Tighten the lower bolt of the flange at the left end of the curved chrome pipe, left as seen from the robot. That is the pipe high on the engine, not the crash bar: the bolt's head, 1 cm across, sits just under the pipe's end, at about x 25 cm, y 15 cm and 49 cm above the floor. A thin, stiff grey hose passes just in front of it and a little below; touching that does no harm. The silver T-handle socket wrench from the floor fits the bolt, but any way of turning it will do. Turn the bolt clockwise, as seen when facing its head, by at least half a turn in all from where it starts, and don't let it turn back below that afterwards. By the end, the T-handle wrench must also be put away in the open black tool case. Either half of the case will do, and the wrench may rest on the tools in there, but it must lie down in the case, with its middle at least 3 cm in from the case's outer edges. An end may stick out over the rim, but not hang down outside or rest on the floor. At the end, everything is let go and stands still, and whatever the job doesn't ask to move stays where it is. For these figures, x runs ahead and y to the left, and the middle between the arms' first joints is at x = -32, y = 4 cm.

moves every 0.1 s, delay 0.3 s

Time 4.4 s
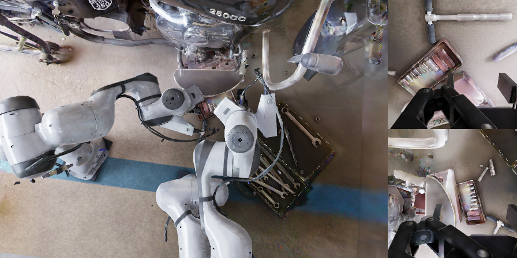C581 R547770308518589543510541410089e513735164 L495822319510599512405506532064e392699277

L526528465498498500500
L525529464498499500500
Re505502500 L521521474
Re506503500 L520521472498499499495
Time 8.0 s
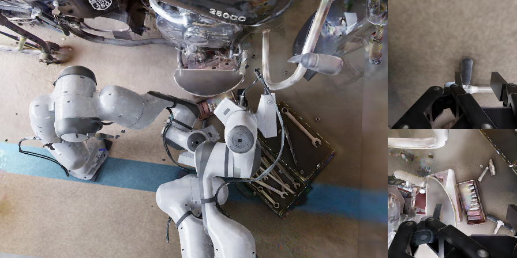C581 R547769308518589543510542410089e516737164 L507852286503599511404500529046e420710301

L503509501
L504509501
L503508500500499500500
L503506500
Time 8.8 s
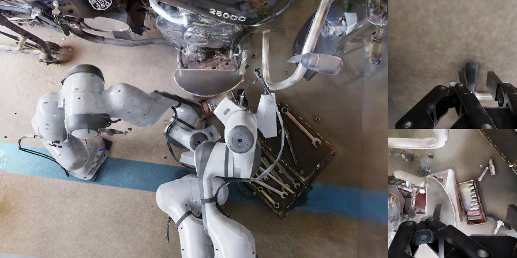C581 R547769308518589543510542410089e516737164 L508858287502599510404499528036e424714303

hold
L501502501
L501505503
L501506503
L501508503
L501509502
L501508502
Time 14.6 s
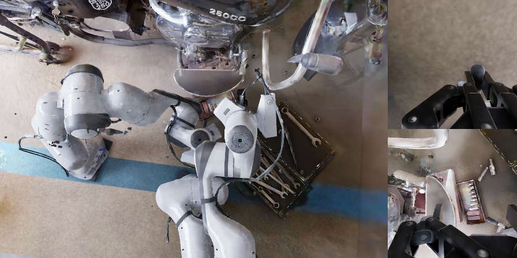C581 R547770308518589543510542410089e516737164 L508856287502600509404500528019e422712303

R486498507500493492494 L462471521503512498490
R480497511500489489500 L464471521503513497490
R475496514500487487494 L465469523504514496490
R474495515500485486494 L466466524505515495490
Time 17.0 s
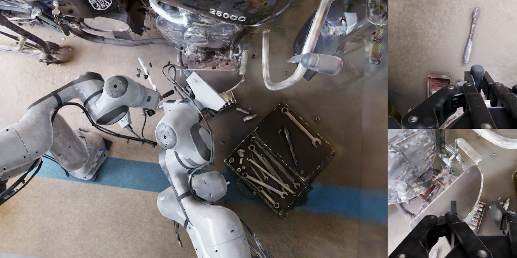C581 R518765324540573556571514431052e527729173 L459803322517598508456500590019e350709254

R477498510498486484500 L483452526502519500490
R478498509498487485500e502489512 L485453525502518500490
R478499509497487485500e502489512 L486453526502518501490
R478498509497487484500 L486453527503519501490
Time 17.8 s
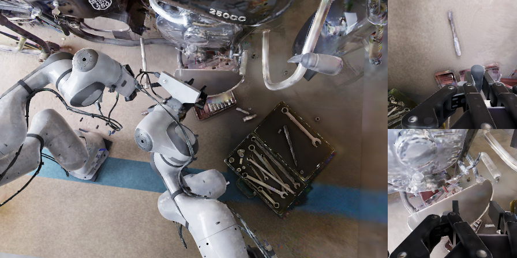C581 R506764329546562563585490448047e528724179 L448782332523597505491498600019e340715253

R480499506497488484500 L489455530502518502490
R480500506497488483500 L488454532502518503490
R481500505497489484500 L489457532502517503490
R478500505496488482500 L494469528502511504490
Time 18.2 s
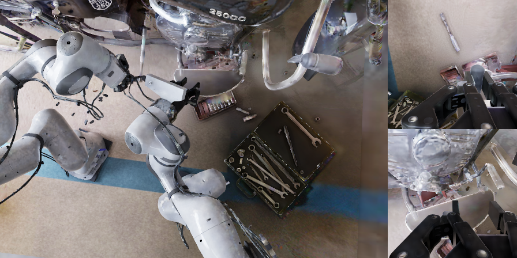C581 R501763331548556567587476457047e527721182 L444771337526597502509496599019e337715256

R476500505496487479500e497489513 L498482523501506505490
R474499505496485477500e496488513 L501492519501502505490
R473500504496485475500 L502496517500500505490
R474499503497486474500 L501497517500499505490
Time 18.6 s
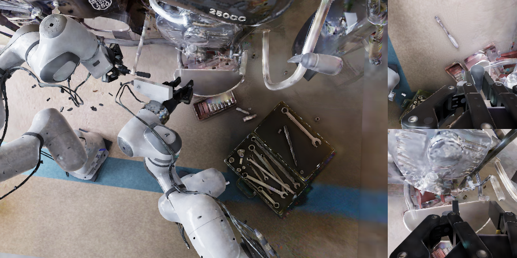C581 R495763332549549572586462467047e526718184 L440760341528596499525493597019e336715259

R476498503497487474500 L501496517501499505490
R477498502498487474500 L501496515500499504490
R478497501498487474500 L502497511500499503490
R479497500498487474500 L502498506
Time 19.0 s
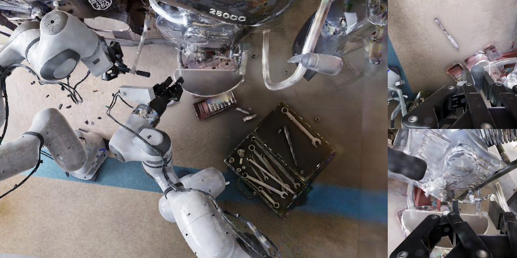C581 R486763334548539578579442480047e525715188 L440760342527596499527493596019e337713261

R479496500498487474500 L501499502
R479496499499488475500
R479495499500488475500 L498499498
R479496498500488475500 L498500497
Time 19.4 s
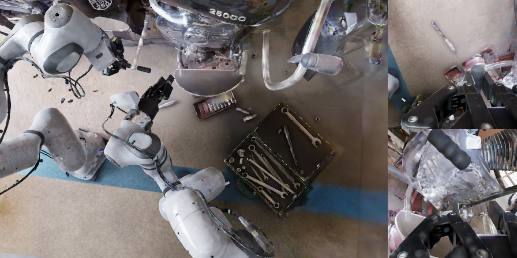C581 R479762335545528584565424491047e523713190 L441759346523597499527494596019e339711264

R480496498500487474500 L498500497
R480495497500487474500 L498500497
R480495496501487475500 L499500497
R480495496501487475500 L499501498
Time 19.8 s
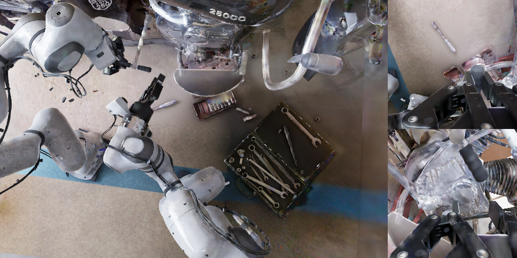C581 R472760335540517590546411497047e521712191 L441759346523597499527495596019e340710265

R480495495501487475500 L499502498
R482494495501488476500 L500503498
R485494494502489478500 L500503498
R488494494502491481500 L500503499
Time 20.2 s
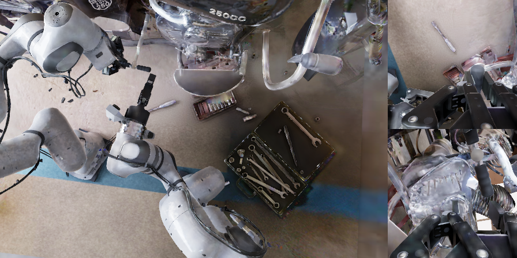C581 R465759335530508595524403500047e521712191 L441758346523597500526494596019e339711265

R494495494501494486500
R495495495501495488500
R495494495501495488500e499509485
R494494495501494487500e498509484
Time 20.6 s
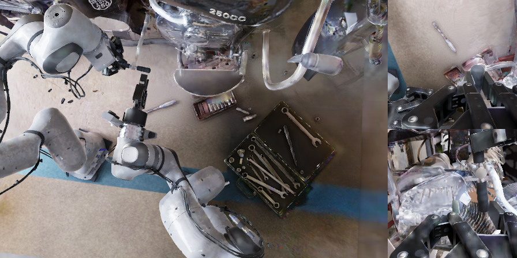C581 R460759335520501598505400500047e521712191 L440759345523597499526494596019e339711264

R494494495501494487500 L501499501
R498494497502496488500
R502494498501498491500
R505495498501500494500
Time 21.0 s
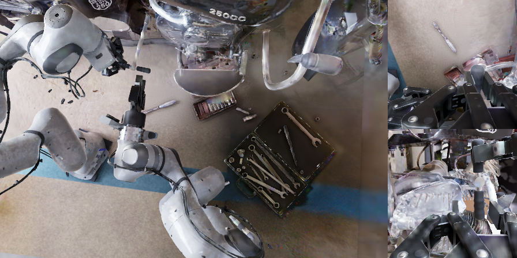C581 R456758334513499599496400500047e522713190 L440759345523597499526495596019e339711264

R506496499501501495500 L501500502
R506496499501501496500 L501500502
R506496499500501496500 L501500502
R506497499500501497500
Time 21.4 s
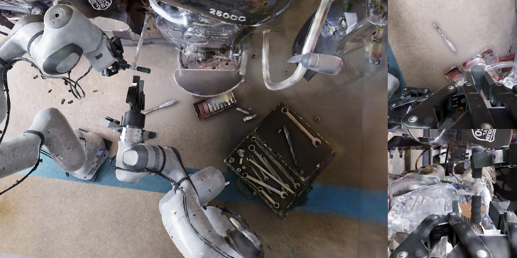C581 R454758333510498599490400499047e522713189 L440759345523597499526494596019e339711264

R504497499
R502499499
R501500499
hold
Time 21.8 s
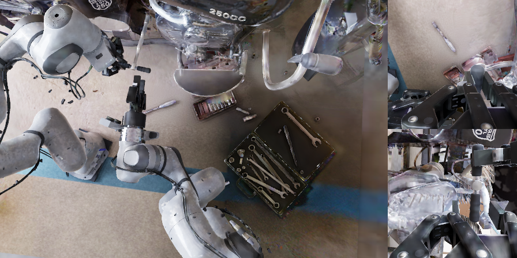C581 R456757333511497599487401498047e521714187 L441759345524597500526494596019e339711264

hold
hold
hold
R501498509
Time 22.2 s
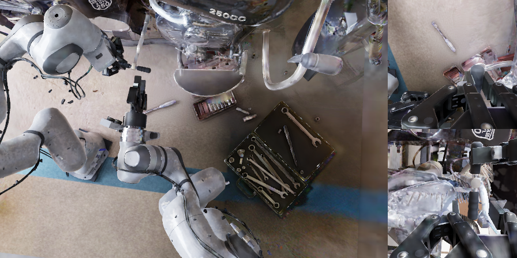C581 R456756333511496599486401498047e521715186 L441759345524597500526494596019e339711264

R502496516
R501496517
R499495521
R497496522e481485515
R496497522e480484515
R496498520499500502500
R496499518
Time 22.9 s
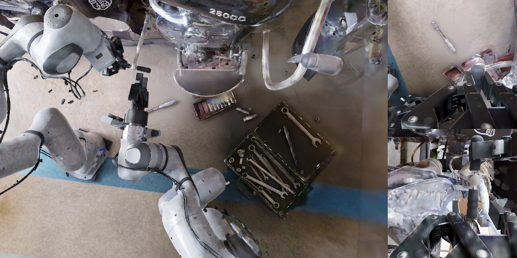C581 R458755335512496599486401498047e519714186 L441759345524597500526494596019e339711264

R494499517
R494500517
R494500518
R495500516
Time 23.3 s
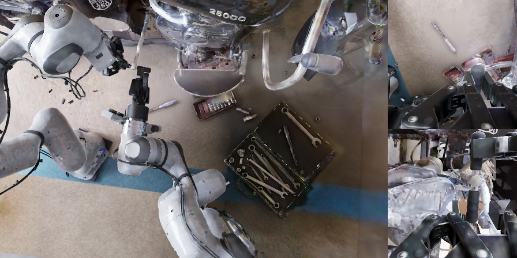C581 R459755339513498599485401500047e516712188 L441759346524597500526494596019e339711264

R495500513500498503460e489491511
R495500511500498503460e491493509
R495499509500498502460
R495498507501499502466
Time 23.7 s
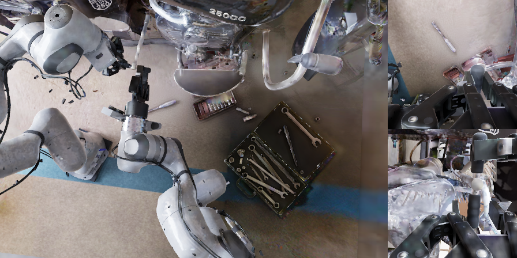C581 R459755341513498599485401500046e514710190 L441759346523597500526494596019e339711264

R494498507501499502476
R495499506501499502481
R495499505501499502481
R496498504501499501481 L502499497
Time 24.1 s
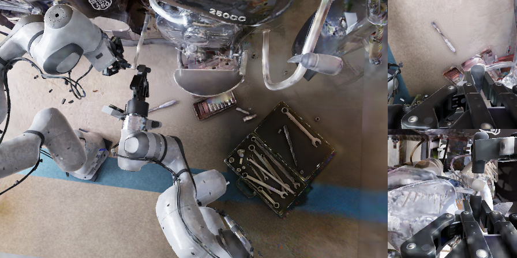C581 R459755343513498599486401500019e513710191 L440759346523597500526494596019e339711264

R497498502 L503499496
R498498501 L504499495
R498498501 L504499495
R498498501 L504499495
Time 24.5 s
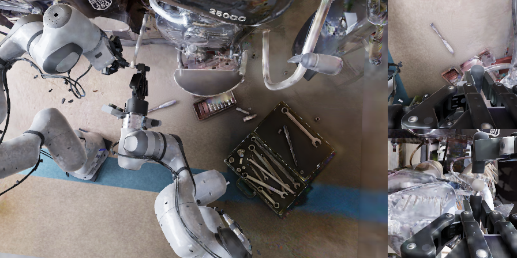C581 R458755344512498599487401499019e512709192 L440759347523597501525493597019e339711264

R498498500 L504499495
R498498500 L504499494
R498498500 L504499494
R498498500 L504499494
R498498500 L504499494
R498498500 L504499494
R498498500 L504499494
R498498500 L504499494
R498498500 L504499494499501499530
R498498500 L504499494499501499530
R498498500 L504499494499501499530
R499497500 L503500495499501499521
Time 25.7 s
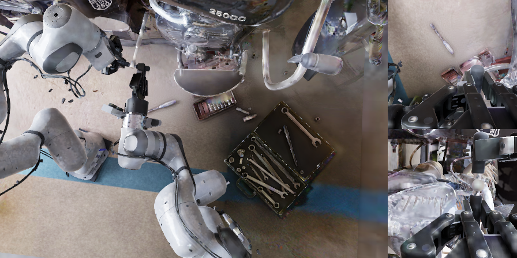C581 R458755344512498599488401499019e512709192 L440759347523597501525493597019e339711264

R501496499 L501500497498500499513
R502496498
R503497498
R503497497
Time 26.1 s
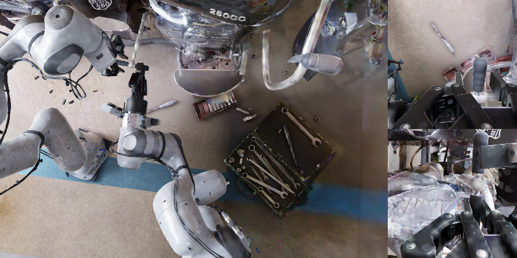C581 R457756345511498599487401500019e511708193 L441759346523597501526493596046e339711264

R503497497
R503497497
R503498498
R503499498
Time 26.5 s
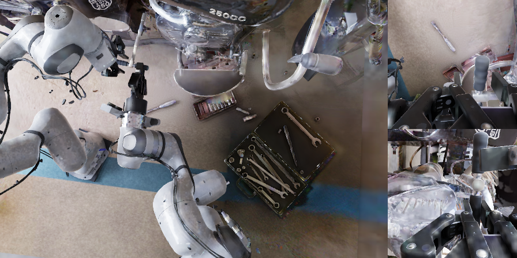C581 R457755345511498599487401499019e511708193 L441759345524597500526494596048e339711264

R503501498
R503502498 L496487499
R502502499 L493474499
R502501499 L490465501500500499500
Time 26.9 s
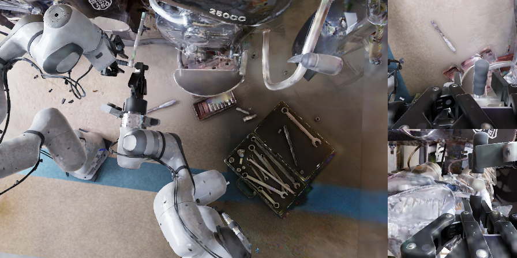C581 R457754344511497599488401499019e512708193 L441759346524597500526494596048e339711264

L489462503500499497500
L487468509498498491500
L485475514497496486500
L482482518496495481507
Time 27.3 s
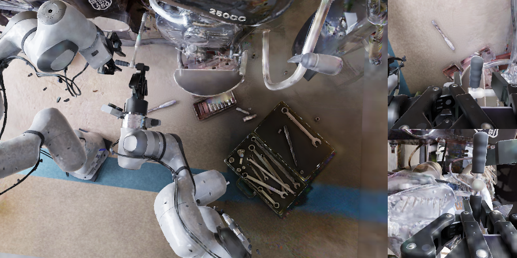C581 R457755344511497599488401499019e512709192 L439752346525597500525493597048e338712264

L482486521497495478507
R496501503501503501490 L483488524498495476508
R492503505504505502490e482490513 L485491524499495476500
R487505506505507503490e474485522 L486493523499494476506
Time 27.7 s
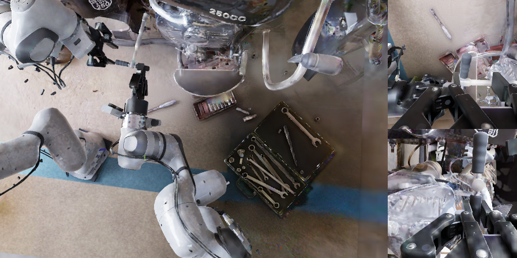C581 R458755344511497599487401499019e512709192 L435744350538592498519495598052e335714264

R483510508505508505490 L487494522499494476500
R482511512505508506490 L487493522500493475506
R482512515505509507490 L486493522500493475500
R482512516504509507490 L486493522500493475506
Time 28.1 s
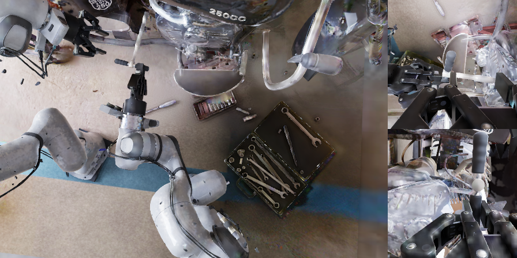C581 R457753343516491598486401493019e509708194 L430740358559580497511496599060e328719263

R482513516504508507490 L487493520500494477500
R485512515502506507490 L491495514501495483500
R487512514502506506490 L493496512501496485500
R489511512501505506490 L496496510502496487500
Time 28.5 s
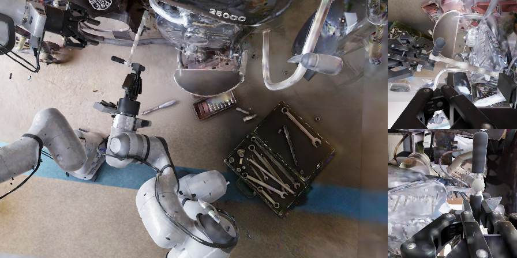C581 R454754344524484596487402487019e503703201 L425737365577563499503499600066e323725262

R490510510501505506490 L497496511502496488500
R490510509501504506490 L497497510502497489500
R492509509501504506490 L498497508502497491500
R491510509502505506490 L500498505502498494500
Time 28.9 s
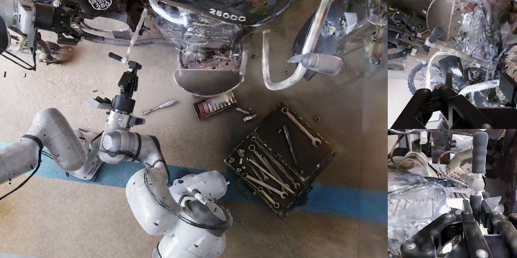C581 R451755347528481594488402484019e498701210 L422735369586551501498501600068e319730261

R490510509502506506490 L502499503503499496500
R489511510503506506490 L504500502503500497500
R490512510501505506490 L504500502503500498500
R493512509500503506490 L504500502504500498500
